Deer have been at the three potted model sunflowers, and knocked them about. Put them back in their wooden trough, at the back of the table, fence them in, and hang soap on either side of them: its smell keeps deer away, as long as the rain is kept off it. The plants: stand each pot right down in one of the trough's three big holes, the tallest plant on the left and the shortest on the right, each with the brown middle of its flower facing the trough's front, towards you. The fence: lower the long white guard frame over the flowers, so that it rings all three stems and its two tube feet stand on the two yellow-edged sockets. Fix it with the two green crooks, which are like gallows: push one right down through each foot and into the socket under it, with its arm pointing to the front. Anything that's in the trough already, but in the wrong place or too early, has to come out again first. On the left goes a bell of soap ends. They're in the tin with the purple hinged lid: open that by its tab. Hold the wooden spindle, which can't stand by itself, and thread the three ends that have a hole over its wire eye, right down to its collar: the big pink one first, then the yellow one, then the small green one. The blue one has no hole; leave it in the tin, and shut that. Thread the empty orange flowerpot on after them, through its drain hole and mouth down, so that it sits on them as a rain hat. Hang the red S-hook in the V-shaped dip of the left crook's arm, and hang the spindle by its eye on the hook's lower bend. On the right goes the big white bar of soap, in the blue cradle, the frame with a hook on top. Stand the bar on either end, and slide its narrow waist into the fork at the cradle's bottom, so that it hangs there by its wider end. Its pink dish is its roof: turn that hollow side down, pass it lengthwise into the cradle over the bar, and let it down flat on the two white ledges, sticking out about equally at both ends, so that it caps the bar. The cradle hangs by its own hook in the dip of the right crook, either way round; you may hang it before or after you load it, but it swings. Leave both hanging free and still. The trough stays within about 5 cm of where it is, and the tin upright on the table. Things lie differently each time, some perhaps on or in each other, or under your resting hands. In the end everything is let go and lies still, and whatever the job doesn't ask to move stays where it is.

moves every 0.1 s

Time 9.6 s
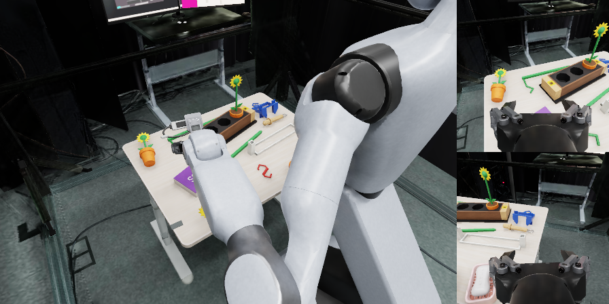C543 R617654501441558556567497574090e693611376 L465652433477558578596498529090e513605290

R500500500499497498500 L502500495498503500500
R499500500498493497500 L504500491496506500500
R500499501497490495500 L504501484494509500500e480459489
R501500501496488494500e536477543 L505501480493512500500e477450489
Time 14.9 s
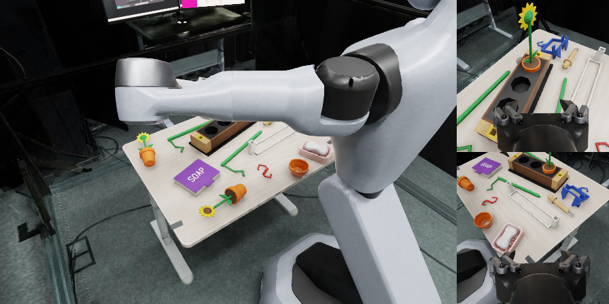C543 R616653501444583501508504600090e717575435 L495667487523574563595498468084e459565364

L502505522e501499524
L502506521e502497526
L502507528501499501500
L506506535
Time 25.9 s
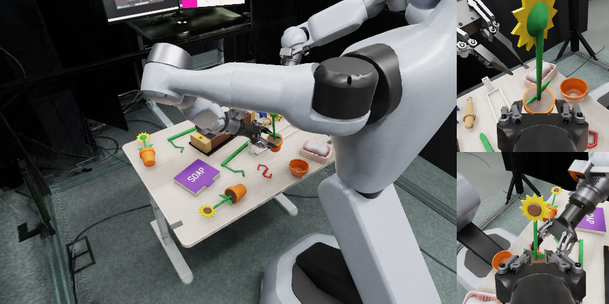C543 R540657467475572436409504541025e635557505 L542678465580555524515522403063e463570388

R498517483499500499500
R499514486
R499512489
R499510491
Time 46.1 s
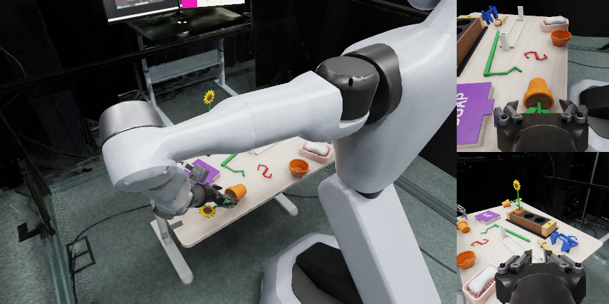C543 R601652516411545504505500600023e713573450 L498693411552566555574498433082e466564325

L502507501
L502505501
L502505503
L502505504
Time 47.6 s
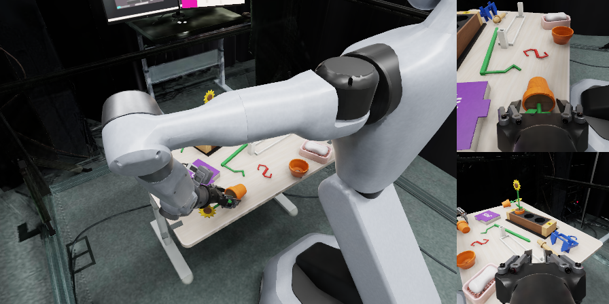C543 R601652516411545504505500600023e713573450 L500697413551567555574498433067e463565333

L500499500501500500460
L499499500501500500460
L499500499500500500460
L499500499500500500460
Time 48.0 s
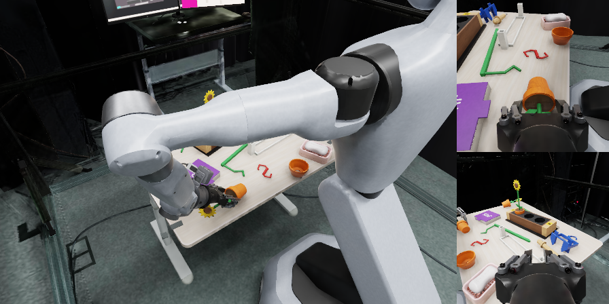C543 R601652516411545504505500600023e713573450 L500697413551566555574498433063e463565331

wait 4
L500487500
L500474501
L499470515501504505490
L499473527501508510490
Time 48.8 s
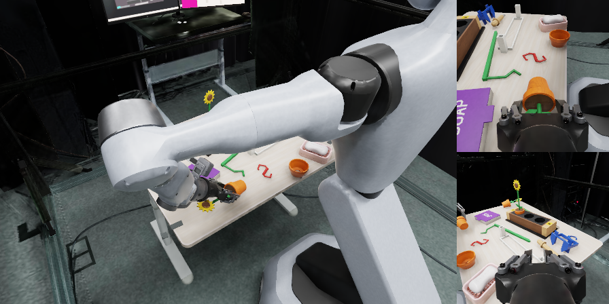C543 R601652516411545504505500600023e713573450 L500691412550569552573499431063e466563324

L498477538502511513490
L498484539501512514490
L498488539501513514490
L498488538501513514490
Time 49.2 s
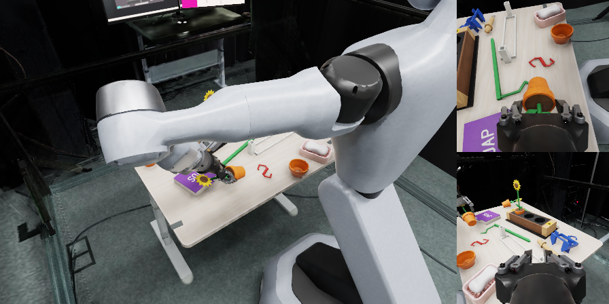C543 R601652516411545504505500600023e713573450 L499685426544578544559512420063e463560331

L497489537500513514490
L498488538500513514490
L497488537501513514490
L498489536501513514490
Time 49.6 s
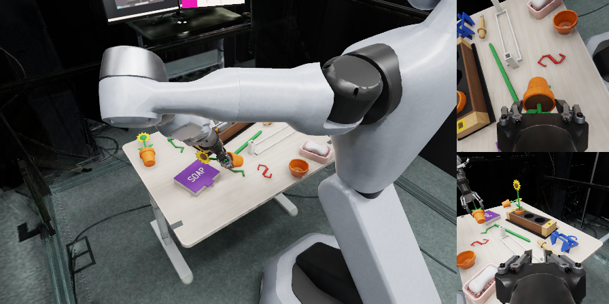C543 R601652516411545504505500600023e713573450 L497681442533587536537523410063e460554349

L498489535500513514490
L497488536500513514490
L495488537500513515490
L495489537500513515490
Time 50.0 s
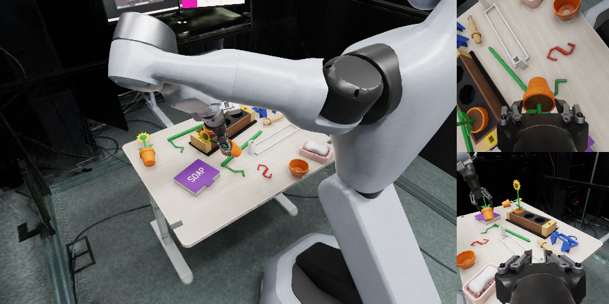C543 R601652516411545504505500600023e713573450 L496678455521593530514527405063e460548367

L496488537500512514490
L495488537500512514490
L495489537500513515490
L495489537500513515490
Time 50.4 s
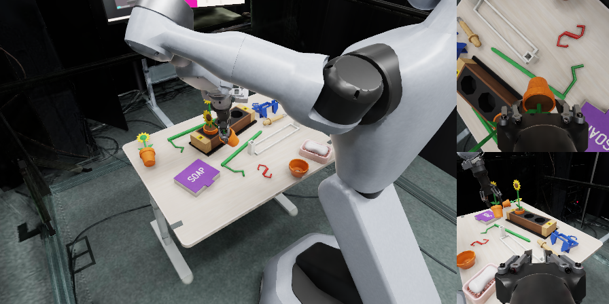C543 R601652516411545504505500600023e713573450 L494675467508596527494527404063e464542383

L496490537500512514490
L495491538501512514490
L495493537501512515490
L495495536500512515490
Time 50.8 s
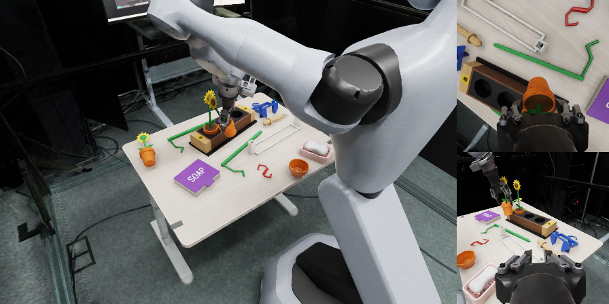C543 R601652516411545504505500600023e713573450 L492672483491596526468522408063e473538401

L496497536500512515490
L495498536500512514490
L495501534499512514490
L494502531499511513490
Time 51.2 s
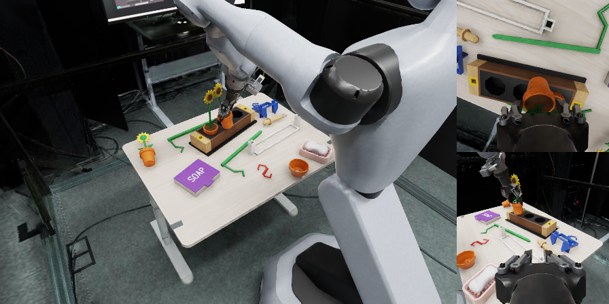C543 R601652516411545504505500600023e713573450 L491671495478593529451515414063e483537414

L497502520500507509490
L497502516500506507490e503513509
L497502517499506507490e501516507
L501502518500505505490
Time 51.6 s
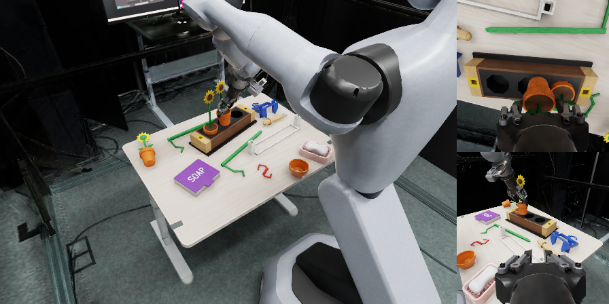C543 R601652516411545504505500600023e713573450 L489672504469590530440506420063e487541420

L501500516501504505490
L501500510500503504490
L499501507500503503490e495513500
L499501508500503503490e492516498
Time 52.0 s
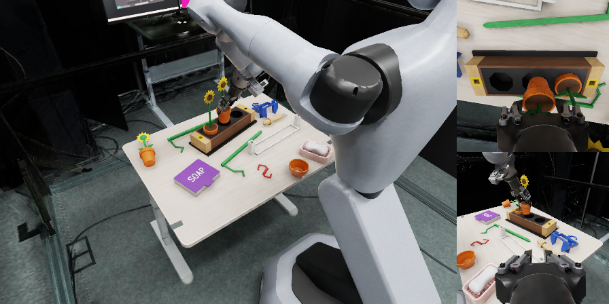C543 R601652516411545504505500600023e713573450 L489672508465588532435502424063e488544423

L501502508500502502490
L502500510501502502490
L501499509501503503490
L501500506e495512498
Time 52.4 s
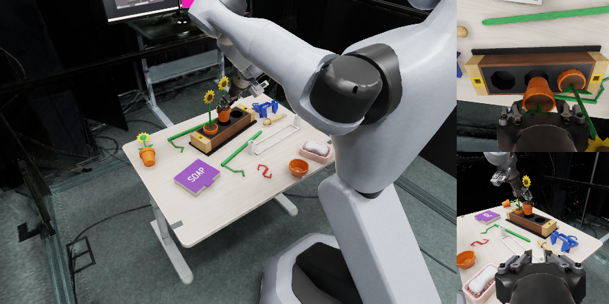C543 R601652516411545504505500600023e713573450 L489672510463587534433500426063e488547423

L501500503e493512496
L502501501
L501499502
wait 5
L500509501
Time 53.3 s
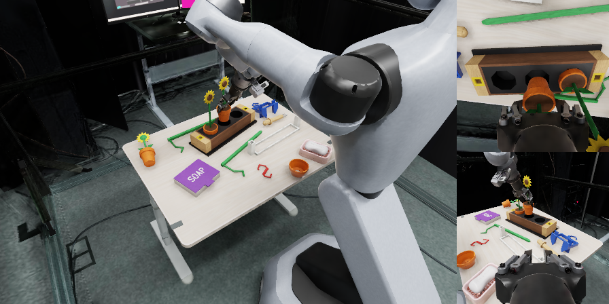C543 R601652516411545504505500600023e713573450 L489673511463587534432500426063e487550423

L500519502501499500490
L501523501
L501520499e497523500
L499515500e494522497
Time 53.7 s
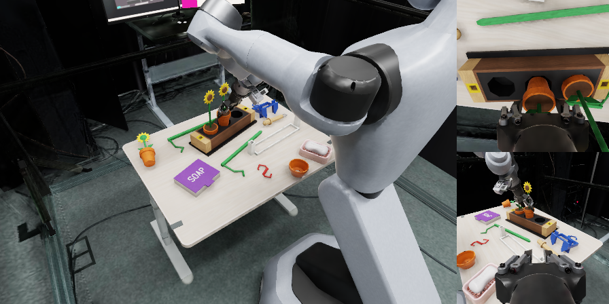C543 R601652516411545504505500600023e713573450 L489680512462586535433500426063e487556424

L501510499
L501507500
L500507500
L501508500e497514498
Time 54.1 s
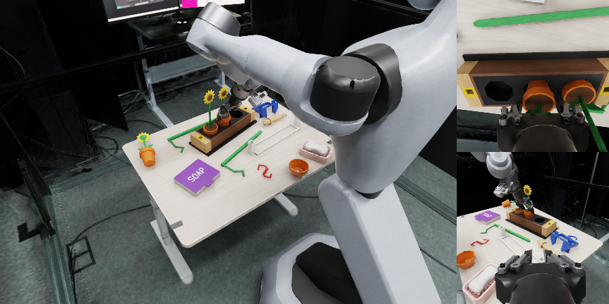C543 R601652516411545504505500600023e713573450 L488683511463586534433501425063e486560423

L502508500e496515497
L502509499
L501508500
L501505501
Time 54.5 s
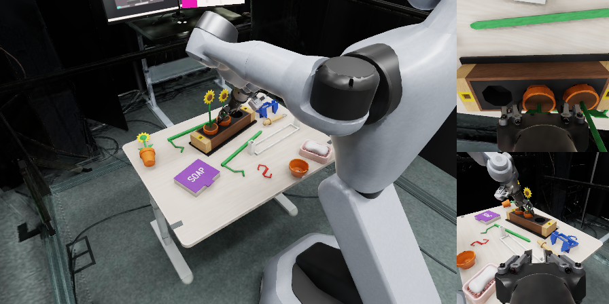C543 R601652516411545504505500600023e713573450 L488687511463586534433501425063e485565422

L501502501
Le499504499
Le499504498
hold
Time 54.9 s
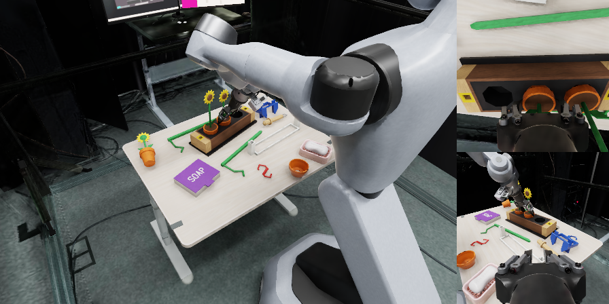C543 R601652516411545504505500600023e713573450 L489687511463586535433501426063e484566422

hold
hold
hold
L500500500500500500516
L501500500500500500516
